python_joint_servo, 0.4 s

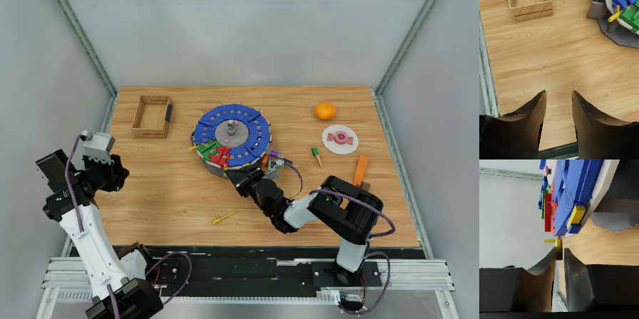R joints 54 103 32 64 21 82, 289 53 108, 82 54 -16, -2 -25 -97, 9. L joints 36 49 55 -51 40 33, 234 358 224, 81 -20 -55, -23 -97 0, 33. Camera -142 -3 941, 50 2 -86, 2 -100 -2
right.servo_j([0.937, 1.805, 0.552, 1.113, 0.365, 1.427])
right.gripper.move(0.009)
left.servo_j([0.627, 0.858, 0.963, -0.882, 0.704, 0.572])
left.gripper.move(0.033)

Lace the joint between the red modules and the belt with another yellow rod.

right.servo_j([0.923, 1.812, 0.561, 1.111, 0.350, 1.423])
right.gripper.move(0.000)
left.gripper.move(0.034)
